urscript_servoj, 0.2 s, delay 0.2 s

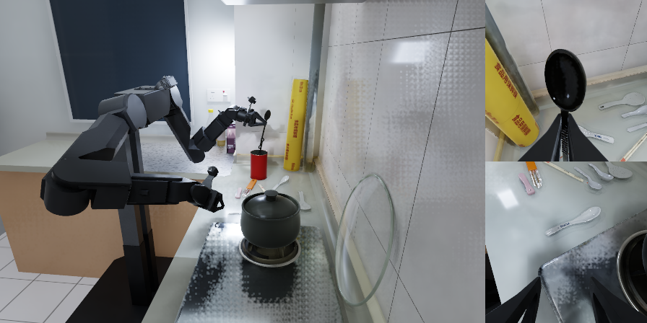R joints -14 72 42 -115 -56 23 24, 318 -228 117, 37 67 -65, 88 -48 0, 49. L joints 15 -27 10 121 33 -6 -62, 458 299 291, 95 -17 -28, -20 -98 -9, 6. Camera 516 -1138 614, -11 93 -34, 99 11 0
servoj([-0.2512, 1.2605, 0.7264, -2.0072, -0.9701, 0.3935, 0.4166]) # right
rq_move(129) # right
servoj([0.2676, -0.4777, 0.1675, 2.1110, 0.5828, -0.1031, -1.0871]) # left
rq_move(239) # left

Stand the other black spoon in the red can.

rq_move(127) # right
servoj([0.0583, -0.4194, 0.2455, 2.1359, 0.5560, -0.1432, -0.8901]) # left
rq_move(255) # left
